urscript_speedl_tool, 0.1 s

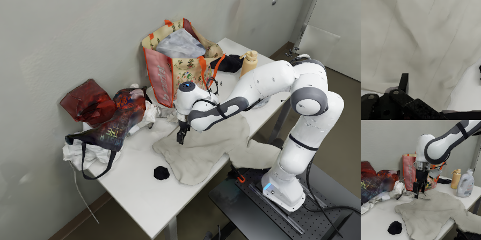R 22 1049 775, -1 100 0, -39 -1 -92, 88. Camera 1218, 0 76 65, 100 0 0

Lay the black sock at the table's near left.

speedl(in_tool([-0.044, 0.126, 0.056, 0.03, 0.03, -0.19]), a=5)
rq_move(0)
